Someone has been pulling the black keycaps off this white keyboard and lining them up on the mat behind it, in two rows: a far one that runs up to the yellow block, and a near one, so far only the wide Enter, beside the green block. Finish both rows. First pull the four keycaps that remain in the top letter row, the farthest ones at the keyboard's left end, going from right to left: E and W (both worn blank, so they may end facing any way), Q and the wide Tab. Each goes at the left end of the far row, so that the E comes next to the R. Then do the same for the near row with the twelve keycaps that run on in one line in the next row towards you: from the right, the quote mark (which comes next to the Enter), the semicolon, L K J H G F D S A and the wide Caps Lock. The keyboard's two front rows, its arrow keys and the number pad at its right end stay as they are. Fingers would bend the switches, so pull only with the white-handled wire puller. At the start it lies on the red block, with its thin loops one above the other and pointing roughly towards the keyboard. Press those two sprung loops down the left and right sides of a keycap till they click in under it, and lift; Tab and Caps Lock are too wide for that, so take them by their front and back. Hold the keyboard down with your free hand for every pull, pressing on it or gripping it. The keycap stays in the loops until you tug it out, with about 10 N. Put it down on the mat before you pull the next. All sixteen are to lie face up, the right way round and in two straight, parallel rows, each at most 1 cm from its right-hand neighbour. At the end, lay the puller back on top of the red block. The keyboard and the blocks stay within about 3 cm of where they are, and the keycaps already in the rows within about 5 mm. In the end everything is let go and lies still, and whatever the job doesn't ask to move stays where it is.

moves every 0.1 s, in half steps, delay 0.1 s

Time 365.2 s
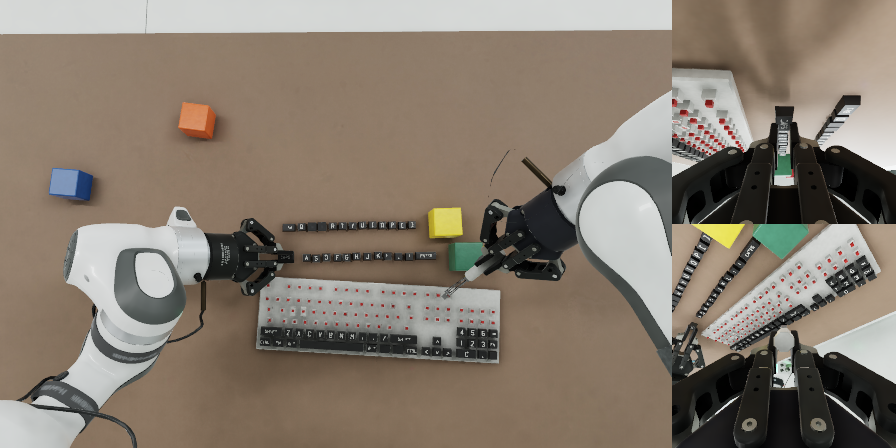C584 R557674251457581461566498425015e599586164 L480711255572570502499499600012e410590167

R561522540483522530490 L516510497497502528490
R565526545483522530490 L516510500497502525490
R566530547484524531490 L516512500499502524490
R562530545486522530490 L513512500499502521490
R564536546487522531490 L513512500499502514490
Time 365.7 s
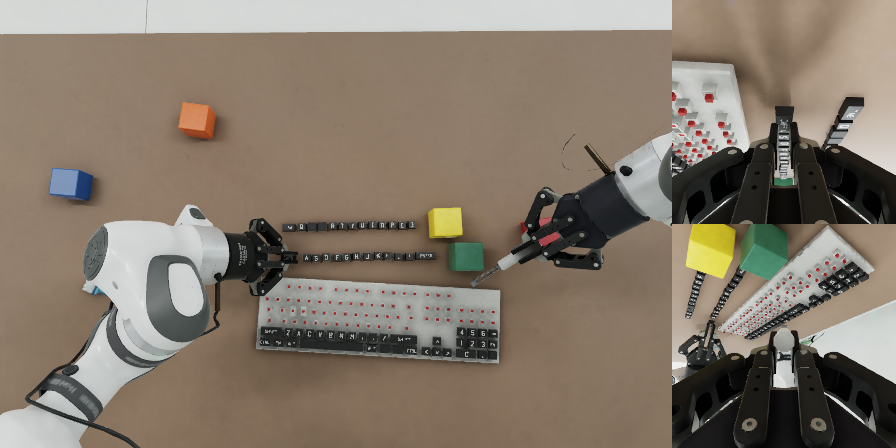C584 R572678255440569460554498416015e603590172 L481713254560580501499499600012e412589165

R566540547487522531490 L513512500499502508490
R562540548488522530490 L510512500
R562548548490522532490 L508512501
R562554548490524532490 L509512498
R557556544491522530490 L509512498
